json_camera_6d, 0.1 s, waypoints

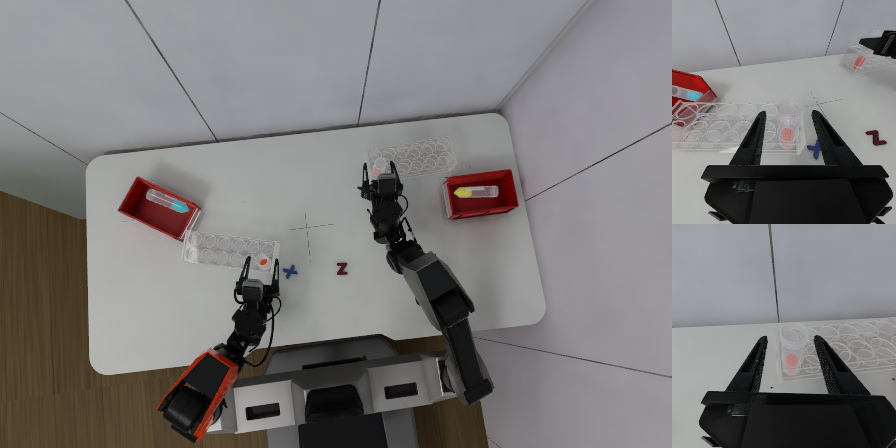R 107 -142 1192, -8 -93 37, 100 -7 4, 59. L -177 93 1143, 9 -92 38, 100 10 1, 59. Camera 1245, 2 -17 -98
{"right": {"position": [0.107, -0.142, 1.192], "rotation": [0.008, -0.370, -0.929, 0.997, -0.070, 0.036], "gripper": 0.059}, "left": {"position": [-0.177, 0.093, 1.143], "rotation": [0.044, -0.373, -0.927, 0.995, 0.099, 0.008], "gripper": 0.059}}

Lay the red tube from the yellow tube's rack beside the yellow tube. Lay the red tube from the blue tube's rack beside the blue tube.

{"right": {"position": [0.107, -0.142, 1.192], "rotation": [0.008, -0.370, -0.929, 0.997, -0.070, 0.036], "gripper": 0.036}, "left": {"position": [-0.176, 0.093, 1.143], "rotation": [0.041, -0.373, -0.927, 0.995, 0.101, 0.004], "gripper": 0.036}}
